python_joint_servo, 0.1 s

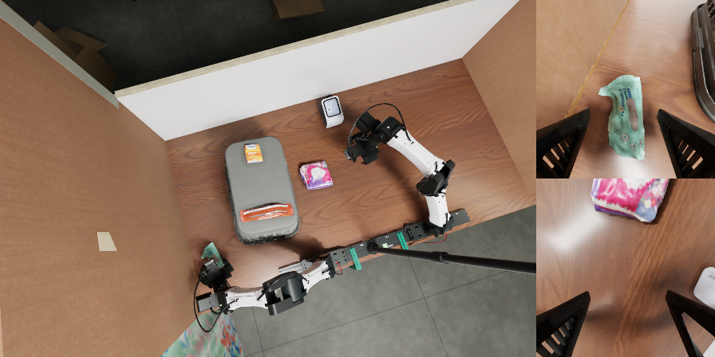R joints 27 136 135 -86 -9 -76, 410 -26 128, -3 14 -99, 98 21 0, 92. L joints 88 129 90 -32 47 67, 145 721 51, 75 18 -64, 22 -98 -2, 88. Camera 183 463 1190, 21 -7 -97, -29 -96 0
right.servo_j([0.476, 2.380, 2.351, -1.500, -0.151, -1.329])
right.gripper.move(0.092)
left.servo_j([1.544, 2.254, 1.566, -0.559, 0.823, 1.171])
left.gripper.move(0.088)

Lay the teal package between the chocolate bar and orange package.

right.gripper.move(0.093)
left.servo_j([1.514, 2.311, 1.557, -0.492, 0.801, 1.111])
left.gripper.move(0.087)
